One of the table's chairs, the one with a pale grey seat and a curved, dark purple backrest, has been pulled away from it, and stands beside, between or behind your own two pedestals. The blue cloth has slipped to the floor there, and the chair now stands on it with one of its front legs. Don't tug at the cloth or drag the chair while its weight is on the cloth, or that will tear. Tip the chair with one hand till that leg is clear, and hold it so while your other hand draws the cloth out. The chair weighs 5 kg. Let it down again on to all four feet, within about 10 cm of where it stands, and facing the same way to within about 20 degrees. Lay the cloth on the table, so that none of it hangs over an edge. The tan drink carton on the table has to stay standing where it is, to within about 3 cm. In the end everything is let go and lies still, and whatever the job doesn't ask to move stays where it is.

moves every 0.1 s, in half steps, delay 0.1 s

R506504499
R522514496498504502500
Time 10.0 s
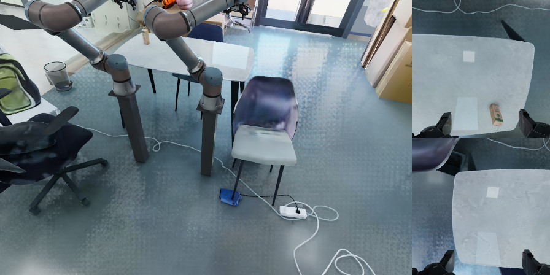C545 R548622644510588546402501520087 L368626683507589544402497522088

R549530491497510505500
R580552483494516509500
R615574473492522512500
R646598455491530516500
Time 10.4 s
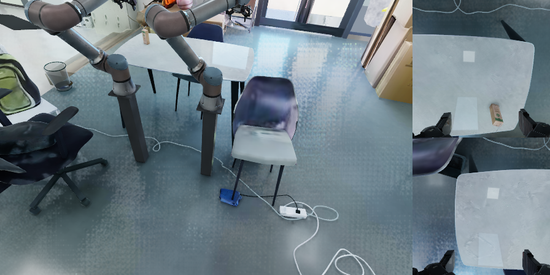C545 R554626642510589544403499524087 L368626683507589544402497522088

R673620434489536520500
R692642406490542524500
R650614420493534520500
R656628394494536523500
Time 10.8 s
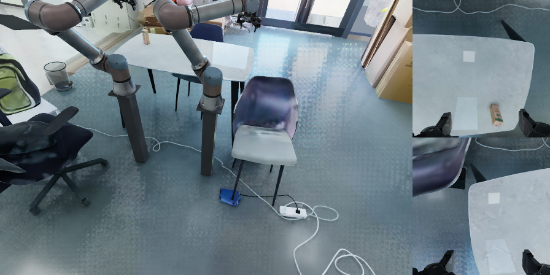C545 R575640634509592539408493539087 L368626683507589544402497522088

R657644368497542527500
R624618390498534523500
R629638359499540527500
R625656327501546528500
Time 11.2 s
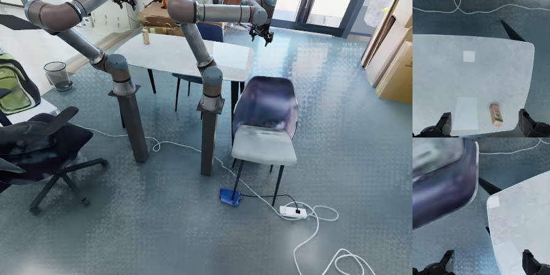C545 R592655621506593536416485553087 L368626683507589544402497522088

R595628354502538524500
R592648323505544528500
R575662299510550531500
R555632335509540525500
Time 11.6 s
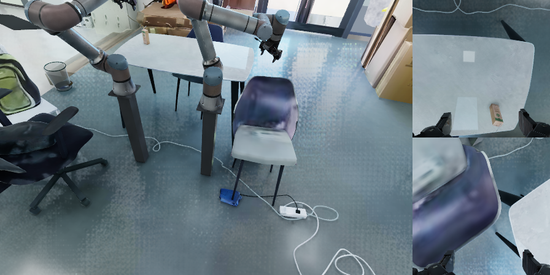C545 R605673601502593536429475566087 L368626683507589544402497522088

R538648310513546526500
R518660296517552527500
R507628336514542522500
R488640321518548523500
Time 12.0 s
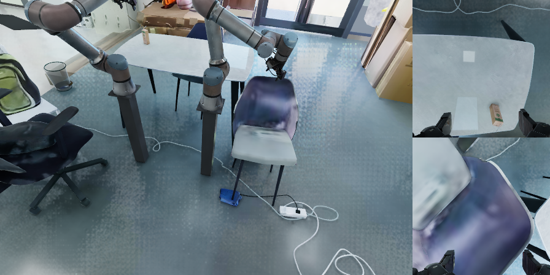C545 R610691577499591541447464577087 L368626683507589544402497522088

R465646317523554524500
R441658310529560523500
R447624353524550518500
R430622362527552515500
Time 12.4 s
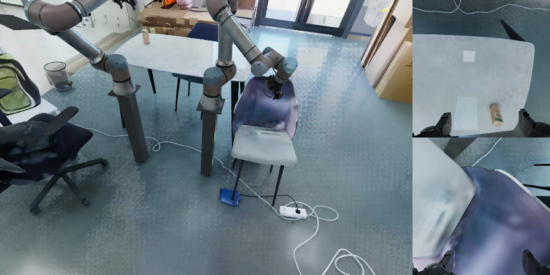C545 R607706558500588548466454582087 L368626683507589544402497522088

R418618377529554513500
R405618383533558512500
R397616395536560510500
R397606413538560505500
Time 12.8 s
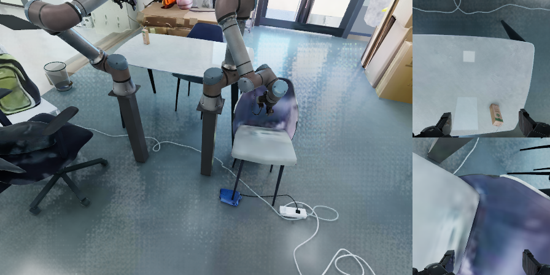C545 R596722540508580559491442581087 L368626683507589544402497522088

R401592435537558503500
R410578453533556500500
R423562467530550499500
R437550479526544495500
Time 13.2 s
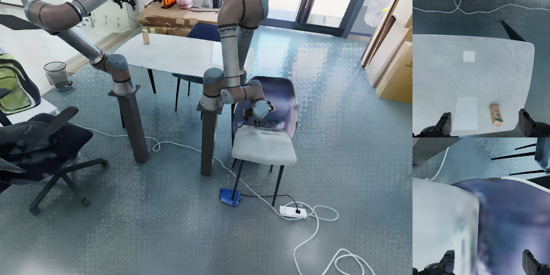C545 R584733532522571567510430571087 L368626683507589544402497522088

R449538487522538496500
R462528493517530495500
R475518496511522496500
R486510499508514497500
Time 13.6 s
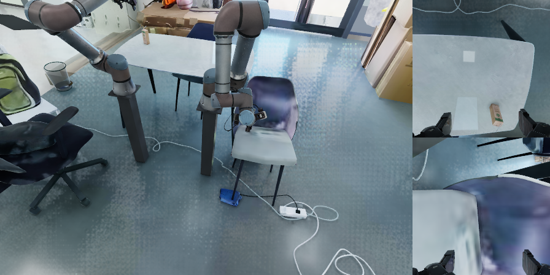C545 R578738530533565568519424563087 L368626683507589544402497522088

R492506499504508499500
R496502499
hold
hold
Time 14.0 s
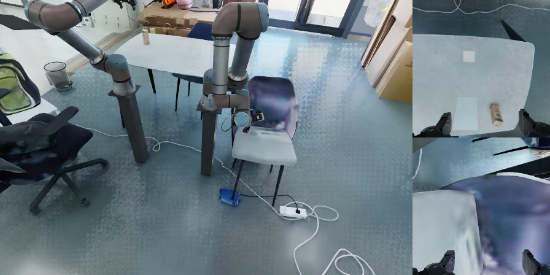C545 R577739530536564568521423561087 L368626683507589544402497522088

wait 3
L509500504
L533496516498506498500
L576494537497516496500
L628490558495526495500
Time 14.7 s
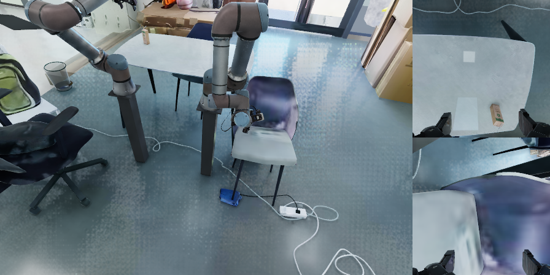C545 R577739530536564568521423560087 L370626684508590544403497523088

L689492575493536493500
L750498587490546492500
L710500569491538494500
L754510567488544492500
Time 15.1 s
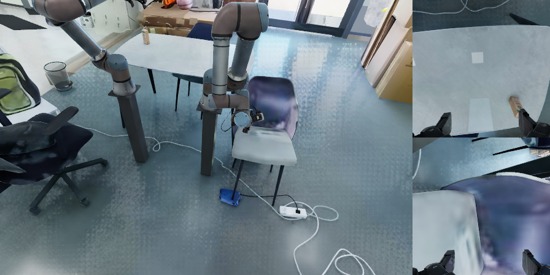C545 R577739530536564568521423560087 L393625694516591539407501538088

L801524559488552490500
L750522544490542492500
L807540531488550490500
L731534517491538494500
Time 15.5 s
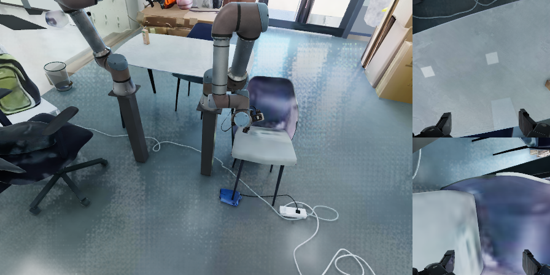C545 R577739530536564568521423560087 L425627700526592531416506554088

L795554499488548492500
L726544493491536494500
L795570470486548492500
L728558470491536494500
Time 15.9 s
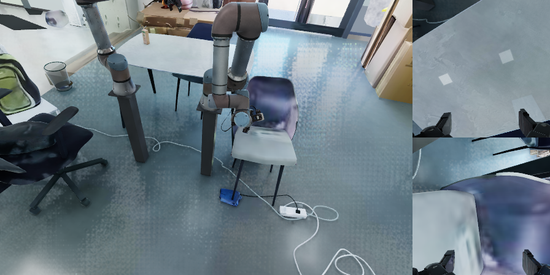C545 R577739530536564568521423561087 L456633701533592521427511568088

L796588440487548494500
L728570446491536496500
L788604409487546494500
L722582423491536496500
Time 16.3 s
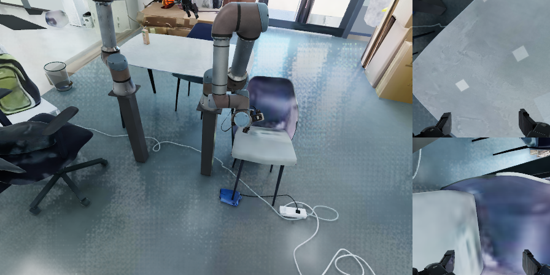C545 R577739530536564568521423561087 L487642695538592510440516579088

L773616381487546494500
L708592403489536496500
L751626359487544494500
L689598388489534496500
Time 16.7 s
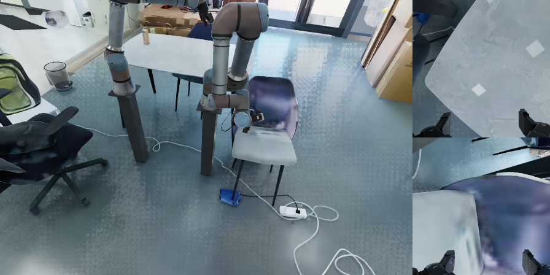C545 R577739530536564568521423561087 L517655683541591499455521587088

L722630346487542496500
L665600378491532498500
L688630338489538496500
L639600373491528498500
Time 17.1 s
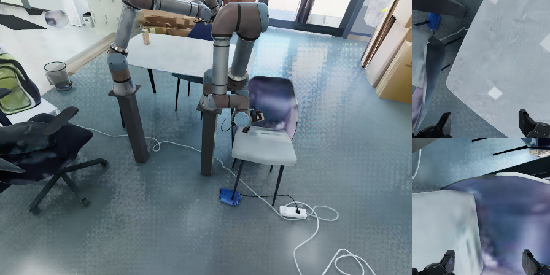C545 R577739530536564568521423561087 L540668666541590488469526591088

L656622341489534498500
L657636323489536498500
L624610353491528498500
L615612349491528498500
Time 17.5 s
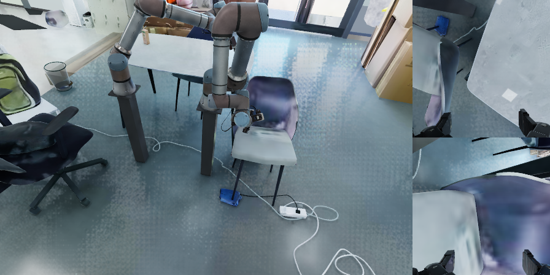C545 R577739530536564568521423561087 L559683647540589479482530594088

L593600365491524498500
L573582389494520499500
L551558422496514499500
L530536452498510498500
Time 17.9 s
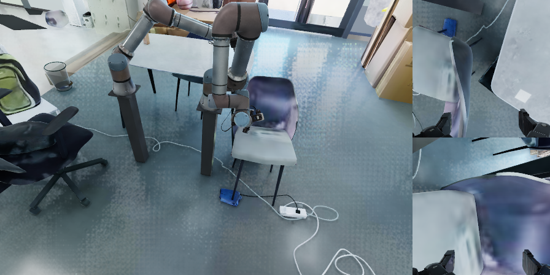C545 R577739530536564568521423561087 L569694633538588472491533594088

L516520475
L508510486
L505504493
L503502495
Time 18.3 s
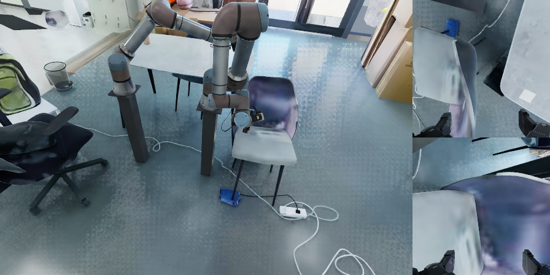C545 R577739530536564568521423561087 L571696630538588471494534594088

hold
hold
hold
hold
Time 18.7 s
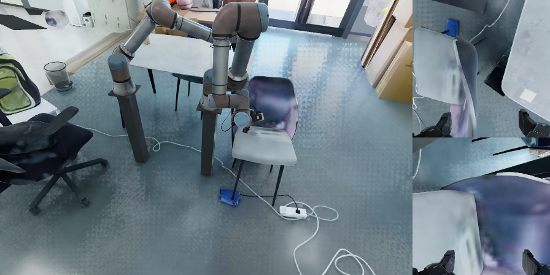C545 R577739530536564568521423561087 L571697629538588471494534594088

hold
R499508494500500500466 L510504498
R497514486502500500466 L521510494
R494520481502500500466 L531514490
R493524475 L537518489
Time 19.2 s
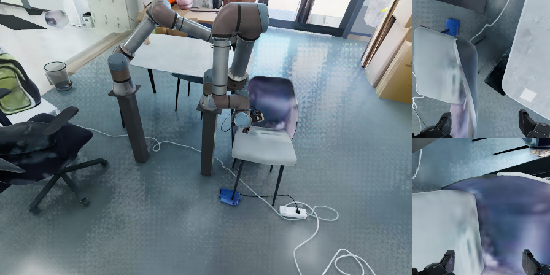C545 R577739529536563568521423560080 L573697629538588471494534594088

R493526473500500500473 L538520487
R493526471500500500489 L540520487
R493526471 L542520486
R493524475 L536518487
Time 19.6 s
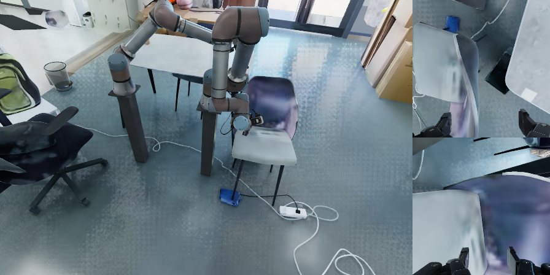C545 R576742525536563568521423560053 L578699627538588471494534594088

R491526475 L536520487498500502494
R492526477502502502500 L536522487498500502494
R491528475 L536524487498500502494
R491528475 L538526485
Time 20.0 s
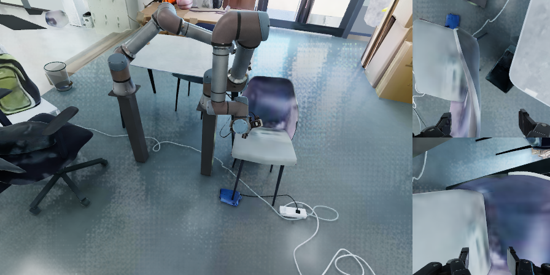C545 R575745522536563568521423560053 L583702626538588471494534594085

R491528475 L538526485
R491528475 L538526485
R492528477 L538528485
R490530477 L536530485500500500487
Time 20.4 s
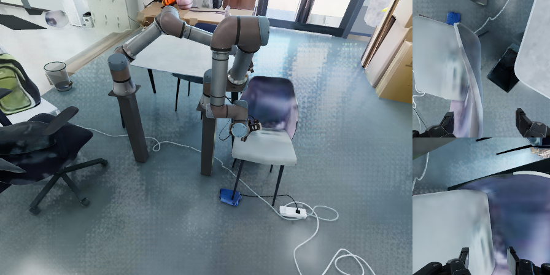C545 R574749519536563569522423560053 L587705624537588470494534594082

R490532477 L532534486500500500488
R490532477 L530536484500500500487
R490532477 L528538485
R490532479 L528536485500500500493
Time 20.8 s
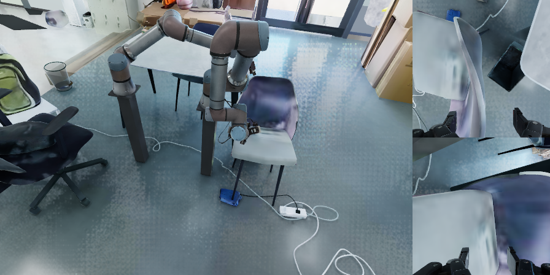C545 R573752516536563569522423560053 L591709622537588470494534594069

R490532479 L526538485500500500485
R490534479502500502500 L524540485500500500485
R490534479 L520542486500498502485
R490536479 L520544486
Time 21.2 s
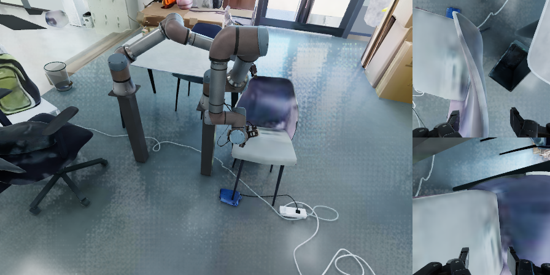C545 R572756514536563569522423559053 L594713620537588470494535594062

R491528485 L515534491502498502492
R491530485 L509524494502500500482
R491532485 L506514497502500500482
R489534484 L502506500500500500482
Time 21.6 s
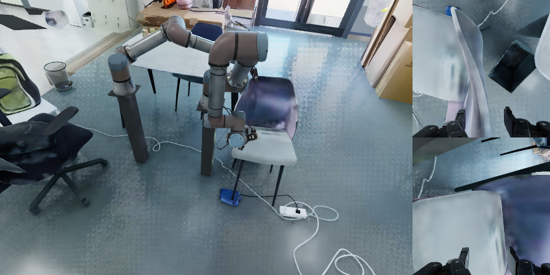C545 R571760512536563569523422559053 L596717619537588471494534594054

R489538484500502502500
R489540482 L500500500500500500460
R489538484 L500500500500500500464
R487540484 L499502508498500500464
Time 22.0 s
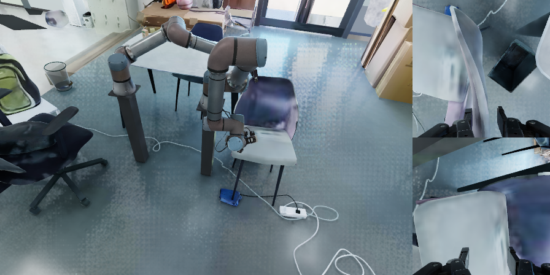C545 R570764509536563569523423559053 L596717619537588471494534594036

R487542484 L501504516498500500464
R487544484 L502506524496500501473
R490536488 L501508526498500500487
R490536490 L502508532496500501487
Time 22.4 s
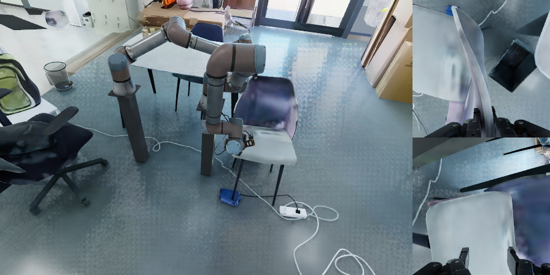C545 R568769507536563569524423559053 L596717620537588469494535593014

R490538490502500500500 L502510534496500501487
R488540490 L503510538
R488540490 L503510538496498501490
R490534492 L502510532
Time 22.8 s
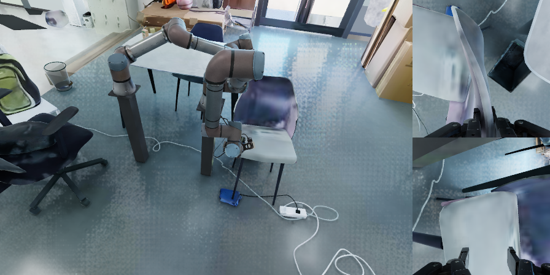C545 R567773506536563569524422558053 L597718623537587468494537593014

R491532494 L501510530496498501490
R491530494502500502500 L501508528
R491528496 L501508528
R491528496 L501508528496500503490
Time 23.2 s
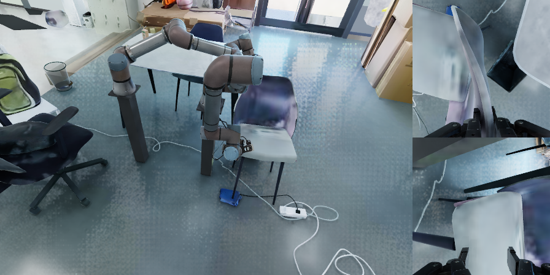C545 R566777505536563569524422558053 L597719626537587467494538592014

R493526497 L501508526
R493524497 L500508524
R493522497 L500508522
R495520497 L500506520498500500490
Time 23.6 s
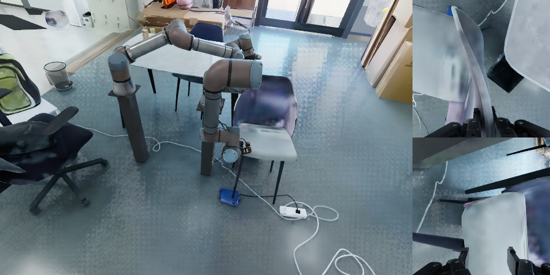C545 R565780504536563569524422558053 L598720629537587466494539592014

R496518499 L499506518
R496516499 L501506516
R496516501 L501504514
R496514501 L501504514498498500490
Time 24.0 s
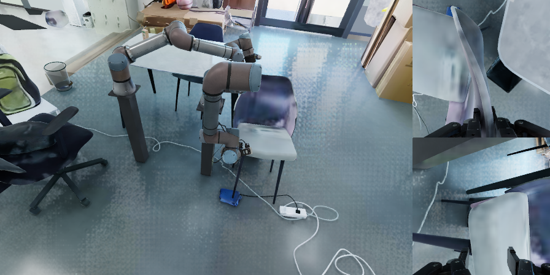C545 R565782504536563569524422558053 L598721631537586465494540592014

R496514501 L500504512
R496512501 L500504512
R496512501 L500504510
R498510500 L500504510
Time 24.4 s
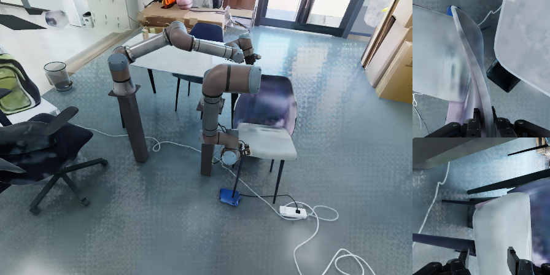C545 R564783504536563569524422558053 L598721632537586465494540591014

R498510500 L500502510
R498510500 L500502510
R498510500 L499502508
R498510500 L499502508498500500490
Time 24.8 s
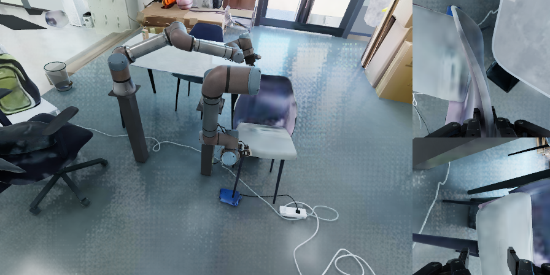C545 R564784503536563569524422558053 L598721632537586464494541591014

R498508500 L500504510
R496508501 L500504510
R496508501502502500500 L500504510
R496508501 L499502508
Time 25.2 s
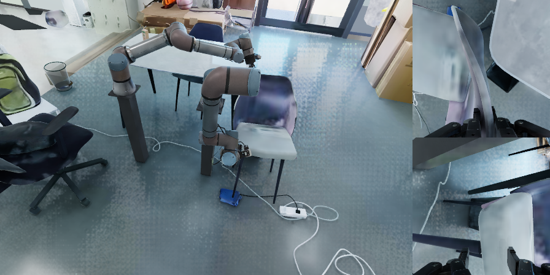C545 R564785503536562569524422558053 L598721633537586464494541591014

R498508500 L499502506
R498506502 L499502506
R500504502 L499502504
L499502504
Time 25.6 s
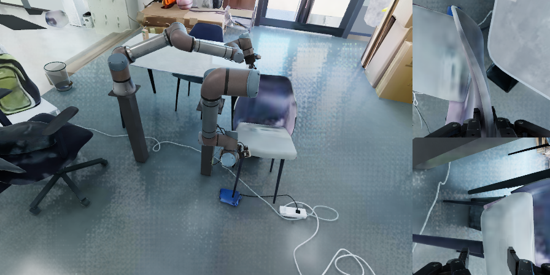C545 R563786503536562569525422557053 L598722634537586464494541591014

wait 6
R499508494
R493534475496498503500
R485574450494496503500
R475622421491494506500
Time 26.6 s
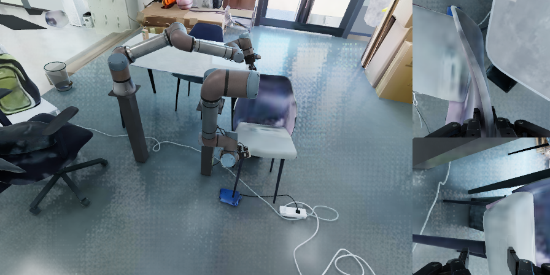C545 R563788502536562569525422557053 L598722634537586464494541591014

R467674396487492506500
R460722381483492507500
R467684406487494506500
R462714405485492507500
